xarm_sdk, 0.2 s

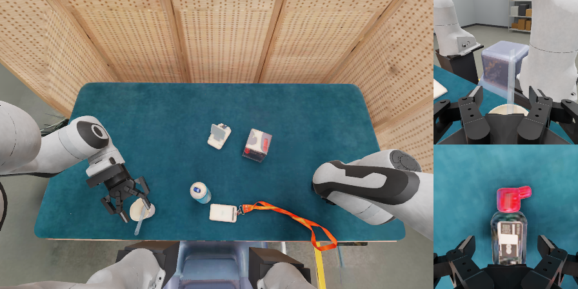R 346 -408 33, 1 1 -100, -98 20 -1, 85. L 192 252 128, -75 -56 -36, -60 80 0, 63. Camera 196 -7 761, 36 4 -93, 9 -100 -1
right.set_servo_cartesian([346.4, -407.8, 33.5, -179.5, 0.4, -101.5])
right.set_gripper_position(847)
left.set_servo_cartesian([191.5, 252.3, 127.8, -179.8, -68.9, -143.6])
left.set_gripper_position(634)

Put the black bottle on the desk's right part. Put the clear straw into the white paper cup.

right.set_servo_cartesian([344.5, -408.2, 74.8, -179.9, 0.2, -101.5])
right.set_gripper_position(850)
left.set_servo_cartesian([222.6, 276.9, 144.7, -180.5, -69.3, -142.9])
left.set_gripper_position(850)
